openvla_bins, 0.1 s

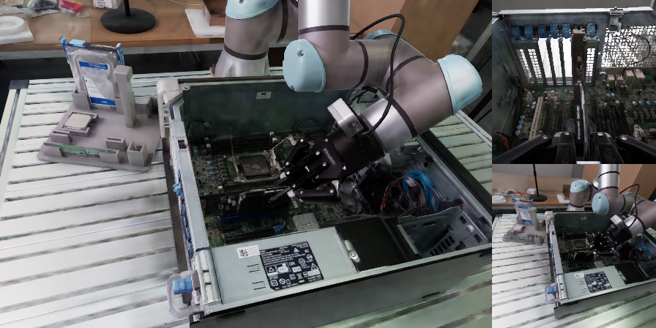R 54 48 537, -80 54 25, -26 -70 66, 16. Camera 512, 13 -68 -72

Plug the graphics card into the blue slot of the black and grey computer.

127 127 129 128 128 128 0
